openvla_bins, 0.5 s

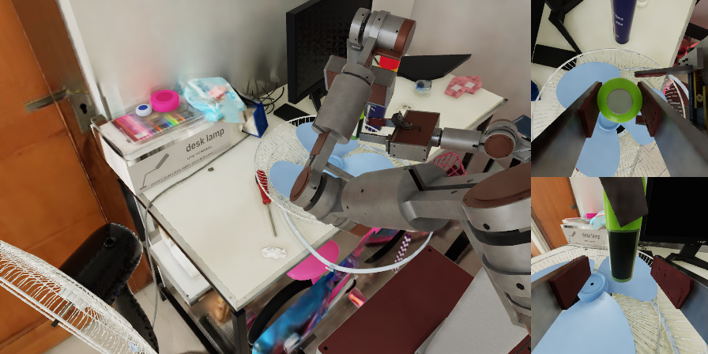R 268 -124 1067, -86 -18 48, 47 -62 63, 65. L 237 -175 1048, 20 37 91, 88 34 -33, 35. Camera 816, 0 -70 -71

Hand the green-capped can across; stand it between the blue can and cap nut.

102 122 142 129 128 128 193 128 128 128 128 128 128 1
